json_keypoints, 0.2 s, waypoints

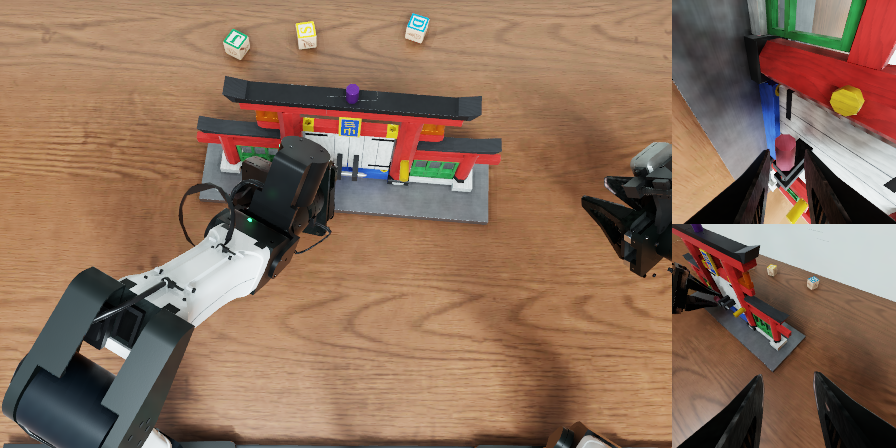R 307 -278 218, 66 56 -50, 64 -77 0, 39. L 390 43 79, 66 -32 -68, 70 -6 71, 29. Camera 31 37 885, 33 -1 -94, 1 -100 1
{"right": {"points": [227.1, -344.4, 277.7, 288.1, -255.1, 218.0, 325.7, -300.2, 217.8]}, "left": {"points": [310.9, 80.6, 160.4, 407.6, 41.3, 96.3, 373.4, 44.0, 61.7]}}

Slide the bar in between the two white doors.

{"right": {"points": [227.1, -344.3, 277.5, 287.8, -254.4, 218.0, 326.1, -300.3, 217.8]}, "left": {"points": [299.6, 85.1, 170.2, 396.3, 46.0, 105.9, 361.7, 48.8, 71.0]}}
